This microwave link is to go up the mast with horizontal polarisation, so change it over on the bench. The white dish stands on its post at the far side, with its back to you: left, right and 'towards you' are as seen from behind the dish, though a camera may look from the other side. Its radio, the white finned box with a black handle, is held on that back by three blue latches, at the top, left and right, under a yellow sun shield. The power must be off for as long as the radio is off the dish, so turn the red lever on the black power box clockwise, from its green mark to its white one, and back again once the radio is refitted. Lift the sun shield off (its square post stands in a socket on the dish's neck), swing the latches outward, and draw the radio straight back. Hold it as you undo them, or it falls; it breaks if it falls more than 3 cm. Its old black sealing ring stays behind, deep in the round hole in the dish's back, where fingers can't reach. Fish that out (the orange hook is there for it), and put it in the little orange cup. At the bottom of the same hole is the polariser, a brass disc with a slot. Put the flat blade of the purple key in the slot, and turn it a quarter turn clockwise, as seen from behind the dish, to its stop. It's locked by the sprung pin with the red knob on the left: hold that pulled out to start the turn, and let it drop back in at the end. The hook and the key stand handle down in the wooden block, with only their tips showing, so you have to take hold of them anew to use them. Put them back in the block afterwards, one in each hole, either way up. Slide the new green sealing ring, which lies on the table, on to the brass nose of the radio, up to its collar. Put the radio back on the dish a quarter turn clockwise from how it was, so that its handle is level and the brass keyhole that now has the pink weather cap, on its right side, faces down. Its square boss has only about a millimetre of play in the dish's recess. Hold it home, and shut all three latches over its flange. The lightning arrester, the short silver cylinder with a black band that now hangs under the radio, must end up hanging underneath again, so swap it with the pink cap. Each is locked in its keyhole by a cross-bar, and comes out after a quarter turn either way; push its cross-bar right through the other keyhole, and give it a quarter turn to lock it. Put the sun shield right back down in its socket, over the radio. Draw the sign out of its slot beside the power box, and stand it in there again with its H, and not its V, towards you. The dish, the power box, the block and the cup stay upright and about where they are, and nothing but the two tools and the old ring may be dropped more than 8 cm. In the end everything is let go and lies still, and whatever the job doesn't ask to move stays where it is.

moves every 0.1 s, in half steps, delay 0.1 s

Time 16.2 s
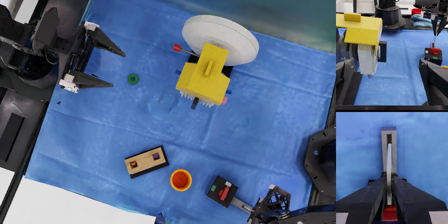C578 R554707223498600500448499415003 L469655304594510469469499405069

R501522497
R501518497
R503514497
R504510499
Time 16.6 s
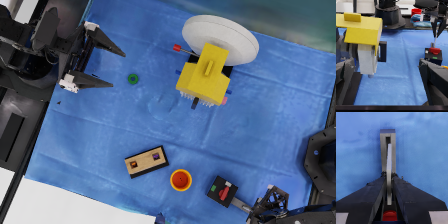C578 R553709223498600500448499415003 L469655304594510469469499405069

R506508498
R504508499
R502504499
hold
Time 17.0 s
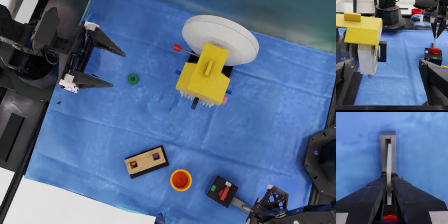C578 R554710223499600500448499415003 L469655304594510469469499405069

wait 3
R501504502
R503508501
R503512501
R501514502
